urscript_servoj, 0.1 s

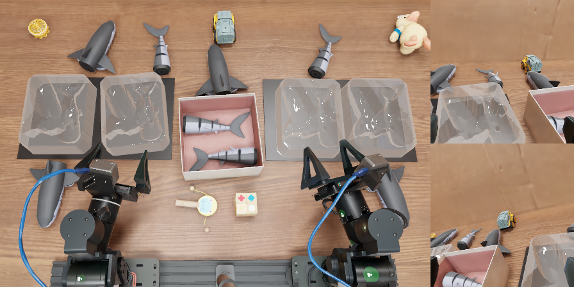R joints 1 2 1 -1 -17 21, 238 -199 213, 95 30 -2, 27 -89 -36, 93. L joints 1 1 1 -5 13 -2, 241 215 193, 97 -21 -8, -21 -98 6, 93. Camera 28 38 907, 31 -2 -95, -1 -100 1
servoj([0.0231, 0.0348, 0.0254, -0.0100, -0.2945, 0.3746]) # right
rq_move(0) # right
servoj([0.0193, 0.0192, 0.0226, -0.0808, 0.2290, -0.0362]) # left
rq_move(0) # left

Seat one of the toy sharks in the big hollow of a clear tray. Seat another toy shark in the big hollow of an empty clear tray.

servoj([-0.0780, 0.0796, 0.0779, -0.0446, -0.4172, 0.3341]) # right
servoj([0.0851, 0.0598, 0.0742, -0.1116, 0.2968, -0.0119]) # left
